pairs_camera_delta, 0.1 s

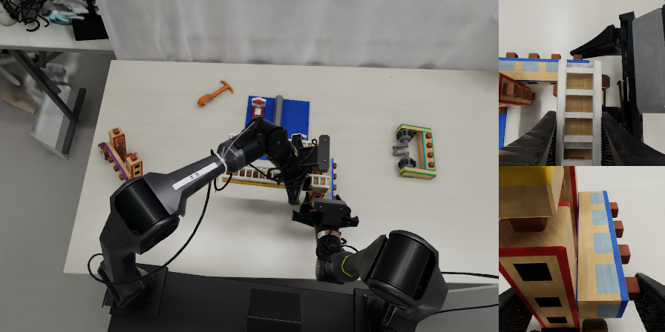R 194 88 918, 7 -61 79, 100 10 -1, 74. L 139 33 820, 48 40 78, -11 91 -40, 31. Camera 950, 2 -39 -92

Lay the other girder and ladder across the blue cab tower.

R: position x=+0 y=+0 z=+0 rotation rx=+0.0 ry=+0.0 rz=+0.1 grip=-40 | L: position x=+1 y=+1 z=+3 rotation rx=-0.1 ry=-0.1 rz=-0.1 grip=-31
